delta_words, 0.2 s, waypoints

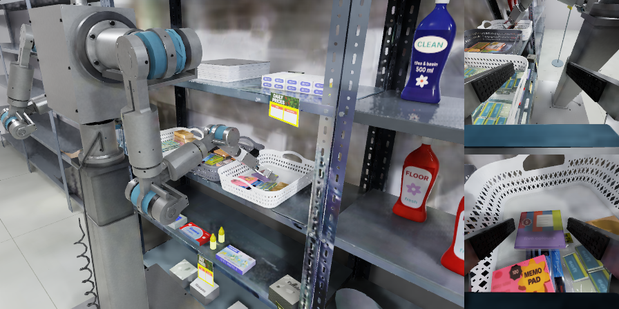R 143 532 1133, 57 64 51, 62 7 -78, 92. L -415 439 1229, 69 45 -56, -63 0 -78, 93. Camera 551, 0 37 93, 100 -1 0

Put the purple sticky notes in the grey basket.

R left 1 down 2 near 1 tipaway 0 open 1 L down 1 near 2 tipaway 0 close 1
